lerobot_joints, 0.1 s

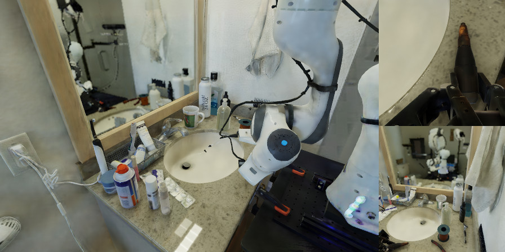R joints 36 17 -12 -162 -95 144 -6, 302 17 22, 34 -54 -77, -84 -55 2, 31. Camera 115 596 524, 59 -65 -48, -75 -66 -2
{"j1.pos": 36.2, "j2.pos": 16.6, "j3.pos": -12.5, "j4.pos": -161.6, "j5.pos": -95.1, "j6.pos": 144.0, "j7.pos": -6.3, "grip.pos": 35}

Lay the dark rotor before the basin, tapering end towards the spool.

{"j1.pos": 36.2, "j2.pos": 17.1, "j3.pos": -12.5, "j4.pos": -161.3, "j5.pos": -95.3, "j6.pos": 144.1, "j7.pos": -6.0, "grip.pos": 53}
